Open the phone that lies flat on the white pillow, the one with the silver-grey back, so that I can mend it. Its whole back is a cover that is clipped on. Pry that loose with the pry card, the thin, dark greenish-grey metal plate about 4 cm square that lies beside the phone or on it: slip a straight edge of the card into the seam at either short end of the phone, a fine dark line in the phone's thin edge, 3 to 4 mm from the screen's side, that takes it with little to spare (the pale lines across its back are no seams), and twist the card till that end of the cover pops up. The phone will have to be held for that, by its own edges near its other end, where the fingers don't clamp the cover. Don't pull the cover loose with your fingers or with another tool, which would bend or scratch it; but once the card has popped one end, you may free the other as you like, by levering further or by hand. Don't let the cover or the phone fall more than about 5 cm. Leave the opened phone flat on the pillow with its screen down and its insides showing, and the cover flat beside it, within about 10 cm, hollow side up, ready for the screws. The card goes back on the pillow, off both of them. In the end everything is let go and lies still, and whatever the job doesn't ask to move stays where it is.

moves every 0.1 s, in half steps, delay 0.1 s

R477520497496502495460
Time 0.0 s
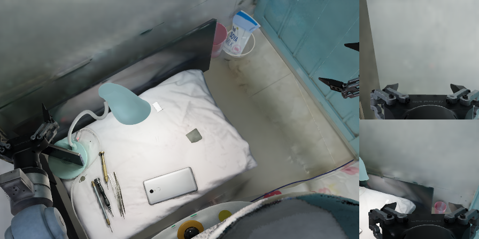C573 R583709349434555551562502578104e634671219 L413716324468532589594498534104e478705176

R456540493493504492460
R440540489492502494460
R440540489492504494478
R439542491493504492491e504500509
R439540488492502494500e509498514
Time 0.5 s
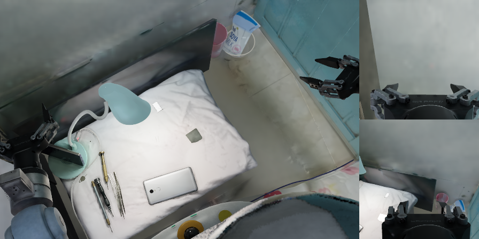C573 R574719348441563550566502575057e633673220 L413716324468532589594498534104e478705176

R441542487491502491500
R440544489491504491500
R438538490492502494500
R440540489492504494500e528490542
R441542492493504492500e574442582
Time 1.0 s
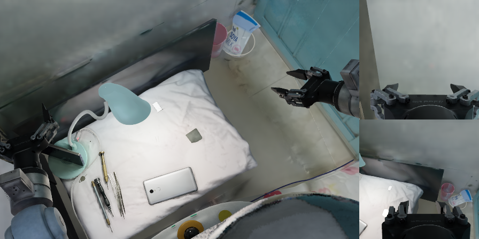C573 R560730346448571548570502572056e634675226 L413716324468532589594498534104e478705176

R444548482491500491500
R448552479489500490500
R446552483489502490500e537468619
R450550487490500488500e521478619
R451550486490500488500
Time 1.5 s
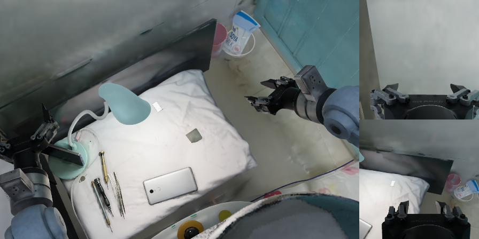C573 R546742344456579544573502569056e646666251 L413716324468532589594498534104e478705176

R449552489490500488500
R452550488489500490500e477510603
R456550493490500488500e471510602
R455554492491500486500
R455552490490498488500
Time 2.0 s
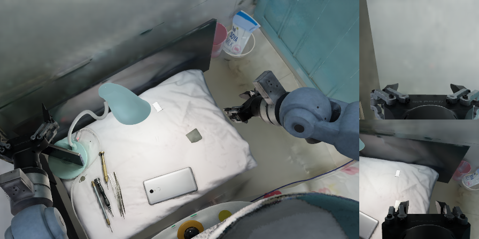C573 R535756340466587536574501567056e641668276 L413716324468532589594498534104e478705176

R456554488489498487500e449514588
R463558492488496485500e444508593
R464554495490496485500
R467558494488496485500
R468562488486494484500e430502581
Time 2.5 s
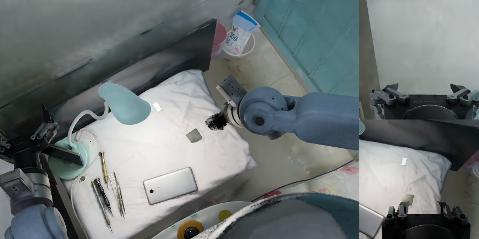C573 R524770336476594525573501569056e627673296 L413716324468532589594498534104e478705176

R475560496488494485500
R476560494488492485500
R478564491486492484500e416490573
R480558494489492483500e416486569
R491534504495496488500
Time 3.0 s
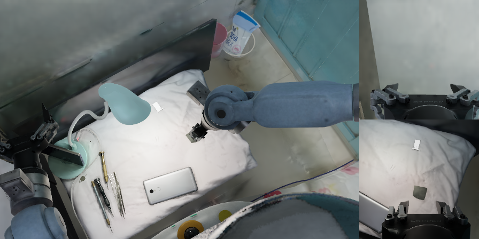C573 R517786331487599510568501573056e609673313 L413716324468532589594498534104e478705176

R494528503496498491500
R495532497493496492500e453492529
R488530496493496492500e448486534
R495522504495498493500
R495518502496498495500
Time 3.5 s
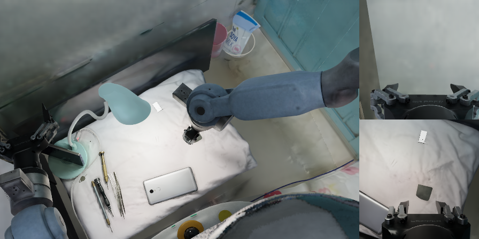C573 R514793330495600504566501575056e596671321 L413716324468532589594498534104e478705176

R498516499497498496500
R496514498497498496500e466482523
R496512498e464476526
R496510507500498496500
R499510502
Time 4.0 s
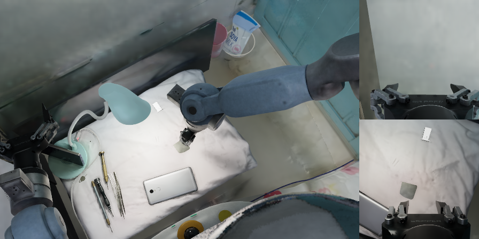C573 R512797329497600501565501576056e589669325 L413716324468532589594498534104e478705176

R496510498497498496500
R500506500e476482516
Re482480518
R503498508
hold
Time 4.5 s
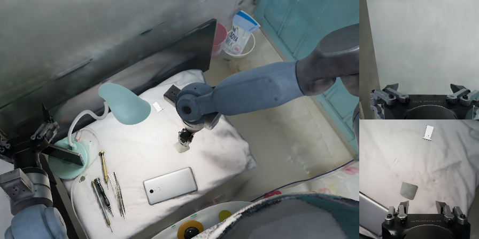C573 R512798329499600500564501577056e584667327 L413716324468532589594498534104e478705176

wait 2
R484516492500516500500
R469530481500530500500
R475524483500520500500
R483520489500516500500e469502504
R482522495500518500500e464498504
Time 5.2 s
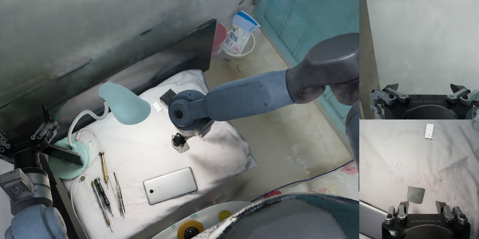C573 R508803326499600499575501566056e580672325 L413716324468532589594498534104e478705176

R479520493501514498500
R487516495501514498500
R493518496500508500500
R496516498
R497514501502504501500e485496503
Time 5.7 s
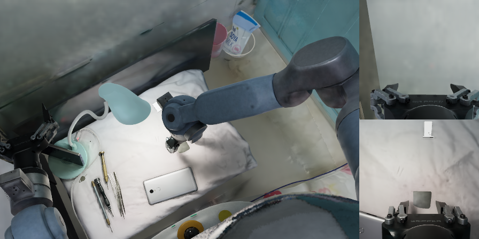C573 R504807324499600500582501558056e574673324 L413716324468532589594498534104e478705176

R496508498e483492507
R501506503
R500508504
R499512502
R501512498
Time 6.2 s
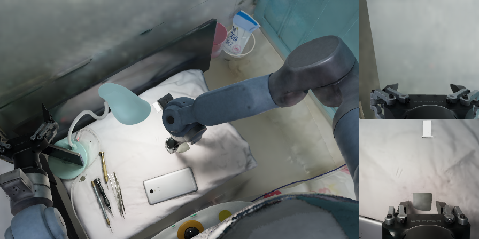C573 R504810325499600500583501556056e572673324 L413716324468532589594498534104e478705176

R501508498
R501506498e489496503
R501504498e491496504
R503502499
R504502497
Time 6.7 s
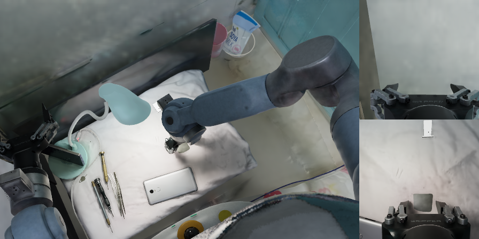C573 R503811325499600500583501556056e570673324 L413716324468532589594498534104e478705176

R502502496
R502502496
R503502499
R503502499
R502502496
R502502496
R504502497
R503502499
R501502498498498499469
R502504496498498499469
R504504497501500498477
R505504498501500498487
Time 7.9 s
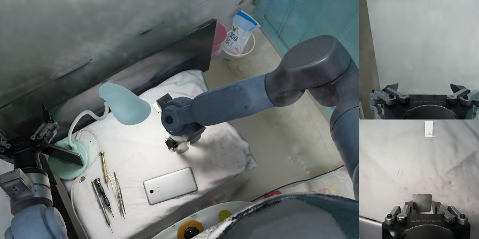C573 R503810325499600500583501556039e570673325 L413716324468532589594498534104e478705176

R505502498500500500487
R505502498500500500487
R504504497
R504504497
R505504498
